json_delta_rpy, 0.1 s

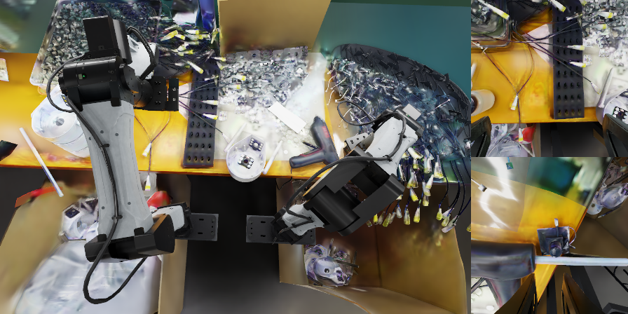R 202 -348 85, -1 1 -100, -93 -36 1, 24. L 271 189 305, 45 -1 -89, 0 -100 1, 98. Camera -39 -12 829, 31 1 -95, 4 -100 0

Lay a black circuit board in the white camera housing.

{"right": {"position": {"x": -0.7, "y": -3.5, "z": -7.5}, "rotation": {"roll": -0.4, "pitch": -0.4, "yaw": 0.0}, "grip": 0.25}}
